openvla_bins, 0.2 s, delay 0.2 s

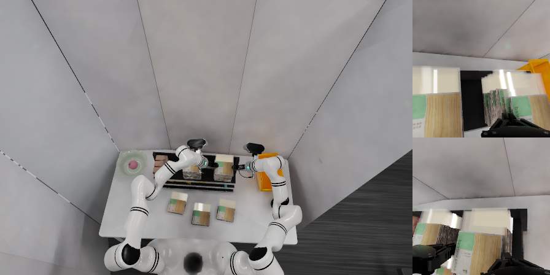R 154 170 1262, -39 20 90, 92 15 37, 0. L 41 162 1270, 40 28 87, 91 -6 -40, 0. Camera 1416, 1 -56 -83

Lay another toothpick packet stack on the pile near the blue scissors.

130 133 133 128 128 128 0 126 132 133 128 128 128 0
